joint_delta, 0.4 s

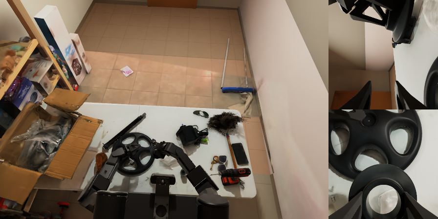R joints -26 7 42 -79 -24 26 60, 426 59 173, 24 51 -82, 91 -42 1, 49. L joints 12 -30 -28 65 -53 14 49, 443 187 177, 52 -85 -9, -16 1 -99, 29. Camera -103 -7 1474, 56 2 -83, 6 -100 1

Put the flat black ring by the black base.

R605508490437572397475456 L470475523542529426428506
